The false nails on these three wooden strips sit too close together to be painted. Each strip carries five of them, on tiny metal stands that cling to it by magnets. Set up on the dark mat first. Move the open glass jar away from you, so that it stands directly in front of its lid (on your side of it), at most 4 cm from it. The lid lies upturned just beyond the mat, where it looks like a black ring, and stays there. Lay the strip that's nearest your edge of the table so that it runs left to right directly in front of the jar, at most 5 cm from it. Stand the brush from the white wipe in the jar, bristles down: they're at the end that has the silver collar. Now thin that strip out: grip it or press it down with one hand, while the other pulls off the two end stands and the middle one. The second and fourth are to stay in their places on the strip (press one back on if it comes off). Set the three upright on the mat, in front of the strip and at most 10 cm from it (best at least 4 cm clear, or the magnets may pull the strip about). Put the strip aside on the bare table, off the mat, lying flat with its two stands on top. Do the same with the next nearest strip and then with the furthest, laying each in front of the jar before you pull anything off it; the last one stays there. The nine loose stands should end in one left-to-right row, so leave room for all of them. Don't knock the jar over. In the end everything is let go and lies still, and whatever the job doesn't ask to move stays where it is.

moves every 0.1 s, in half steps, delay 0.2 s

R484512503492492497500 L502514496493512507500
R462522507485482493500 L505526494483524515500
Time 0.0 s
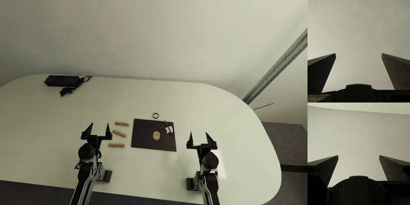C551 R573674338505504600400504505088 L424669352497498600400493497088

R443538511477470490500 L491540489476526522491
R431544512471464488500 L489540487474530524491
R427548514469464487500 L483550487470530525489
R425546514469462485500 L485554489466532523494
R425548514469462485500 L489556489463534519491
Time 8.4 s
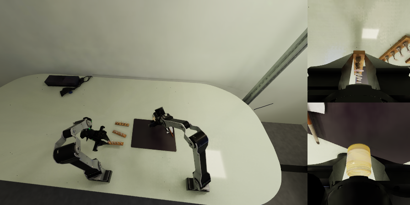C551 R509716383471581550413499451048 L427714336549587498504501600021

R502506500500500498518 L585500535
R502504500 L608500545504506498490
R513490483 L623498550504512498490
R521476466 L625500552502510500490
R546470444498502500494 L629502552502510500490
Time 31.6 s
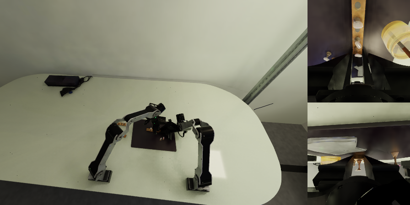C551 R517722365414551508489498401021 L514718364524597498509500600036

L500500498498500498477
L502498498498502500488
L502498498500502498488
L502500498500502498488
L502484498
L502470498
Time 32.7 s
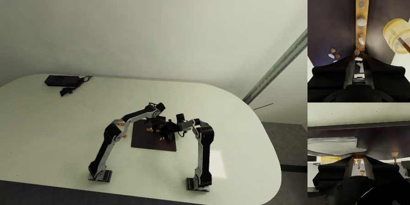C551 R517722365414551508489498401021 L514711361526597499510499599013

L498502496
hold
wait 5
L501508458
L499514416
R506478500500512500490 L497534420
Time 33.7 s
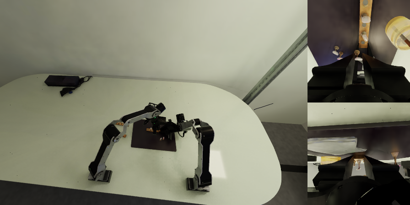C551 R517722365414551508489498401021 L514712359525597498508500600013

R512456499500526500490 L496544456
R557458489504542500490 L495544488
R601478480504552500490 L494536497
R632502469498560498490 L498520500500498502520
R631506463498560500490 L498508504500498502520
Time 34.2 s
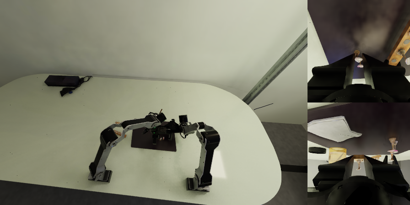C551 R527715365419550531464499407021 L513719347525597497510500599013

R630502465500560500490 L500502504502500500516
R632502467498560500490 L500500504
R620502468498556500490 L500476504
R608502473500552500490 L500454504502504502500
R575516480500536500490 L467440509502508502500
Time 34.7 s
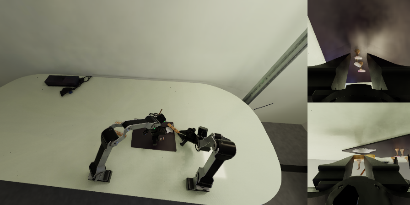C551 R559716357444551566423498436021 L513721347524597497509501600031

R549528486500522500490 L439434517504510500500
R521538490498510500490 L400456524502508500500
R509538493496506502490 L376482526500508502500
R502524496498502502519 L365500523500508502500
R502512498498502500519 L367504521500508502500
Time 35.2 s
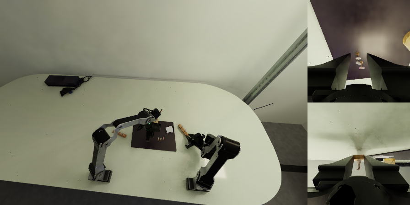C551 R569721355457551575413499451021 L497710350521598497520499598031

R502502498500500500515 L369504521500506502505
L371504523500506502505
R509484487 L369506521498506502500
R514468475 L369506521498506502500
R516446473 L369506523500504502500
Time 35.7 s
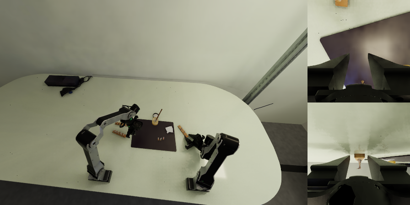C551 R570722354457551574413498451038 L466712355518598495530499595035

R514434475 L369504523500504502500
R509452487 L375504522500504502500
R504476498 L383506522500504504500
L411506517
L435504513500500502500
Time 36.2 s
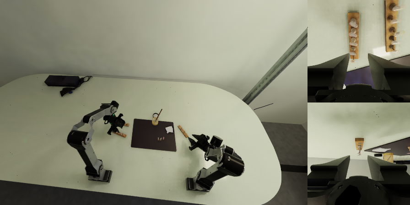C551 R573712349458551575412498452038 L437713360516599494538500592035

L464502507
L484500503
L496500502
hold
hold
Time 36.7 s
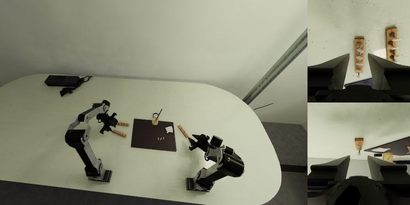C551 R573712349458551575413498452038 L429714361515599494538500593035

hold
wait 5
L498516500
L498534498
L498548498
L500554494
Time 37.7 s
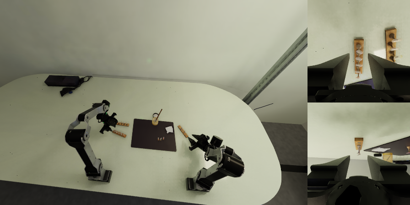C551 R573712349457551575413498451038 L428716363515599495538499592035

L500542496
L500530496
L500516498500500500464
L500508498500500500464
L500502500500500500478
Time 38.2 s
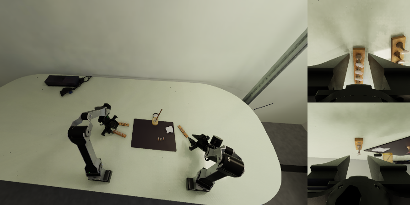C551 R573712349457551575413498451038 L428724362515599494538500592023

L500502500500500500479
L500502500500500500479
L500502500500500500479
L500478500
L500454500
L500442500
L501438510
